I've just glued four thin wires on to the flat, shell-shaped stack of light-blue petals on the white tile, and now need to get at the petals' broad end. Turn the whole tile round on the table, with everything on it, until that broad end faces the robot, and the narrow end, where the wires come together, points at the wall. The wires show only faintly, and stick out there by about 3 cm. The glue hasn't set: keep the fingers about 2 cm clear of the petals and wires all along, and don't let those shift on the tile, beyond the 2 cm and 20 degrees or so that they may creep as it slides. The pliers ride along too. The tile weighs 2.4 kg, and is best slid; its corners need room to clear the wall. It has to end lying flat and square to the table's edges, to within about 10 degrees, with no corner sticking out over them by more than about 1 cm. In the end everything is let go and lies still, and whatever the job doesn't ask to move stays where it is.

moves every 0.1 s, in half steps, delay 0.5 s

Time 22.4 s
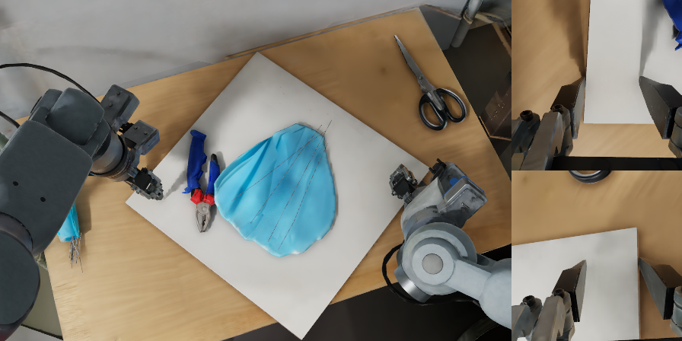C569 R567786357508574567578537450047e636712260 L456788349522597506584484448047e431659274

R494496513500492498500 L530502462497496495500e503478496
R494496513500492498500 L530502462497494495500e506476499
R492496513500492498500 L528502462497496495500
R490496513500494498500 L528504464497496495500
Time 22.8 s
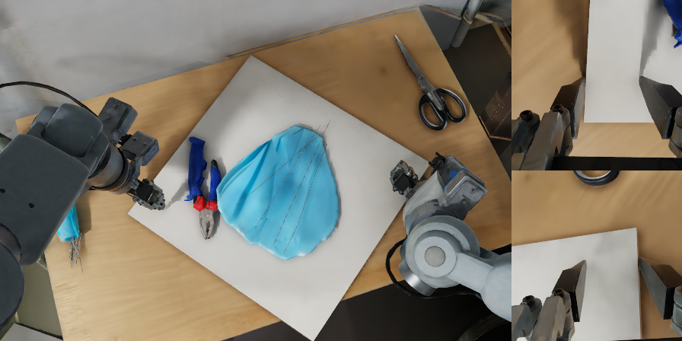C569 R567787359506574567582535454047e636712261 L456788344521597507586484452047e429654272

R490496513500492500500 L526504464497496495500
R485496516500492500500 L525502468499496496500
R485494516500492500500 L525500470499494494500e503482496
R483494518500492500500 L525500470497494493500e506482499
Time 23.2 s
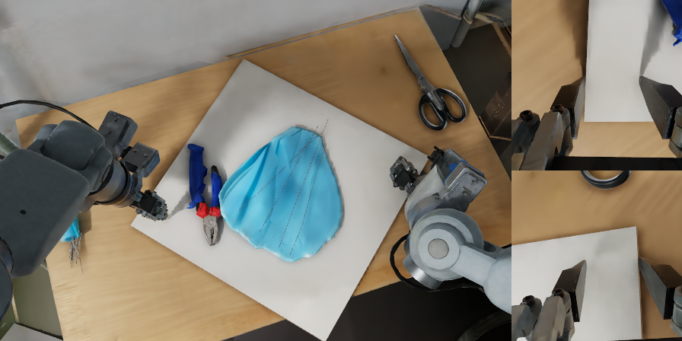C569 R567787361504575567584533458047e636711262 L458788340522597509588484456047e427650271

R481496517500492500500 L523502471496496497500
R481496517500492500500 L525502472498496498500
R481498515500490500500 L525502470501496496500
R479498515500490500500 L525502468499494494500
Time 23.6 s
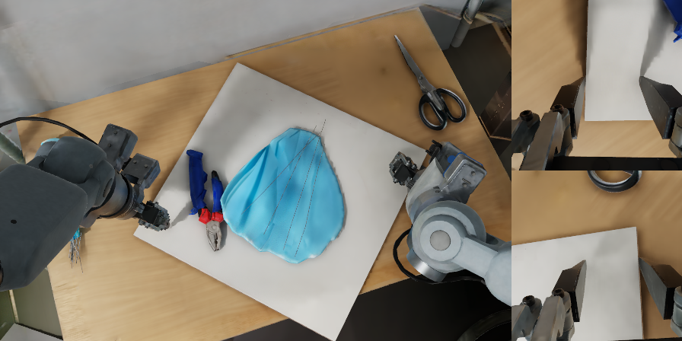C569 R566787364503575566587531462047e636710263 L459788335523597511591483461047e425647269

R479498515500490498500 L527502470499494494500
R477498515500492500500 L525500474499496496500
R475496514500492500500e489512504 L522500477499496496500
R476496512500492500500 L521500481501498494500
